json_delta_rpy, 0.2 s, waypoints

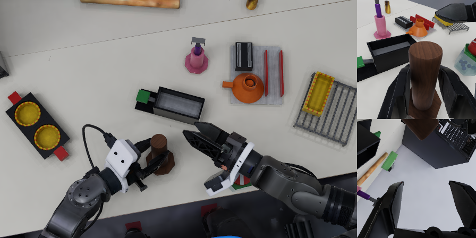R 272 -33 156, 70 71 -7, -38 46 80, 52. L 265 38 93, 44 -85 -30, -86 -49 15, 32. Camera 77 36 958, 26 -5 -96, -20 -98 0

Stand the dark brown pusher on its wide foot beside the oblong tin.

{"right": {"position": {"x": -0.1, "y": -0.2, "z": -0.2}, "rotation": {"roll": -0.1, "pitch": 0.1, "yaw": 0.0}, "grip": 0.65}, "left": {"position": {"x": -8.1, "y": 3.8, "z": 2.6}, "rotation": {"roll": -3.0, "pitch": -11.9, "yaw": 1.0}, "grip": 0.21}}
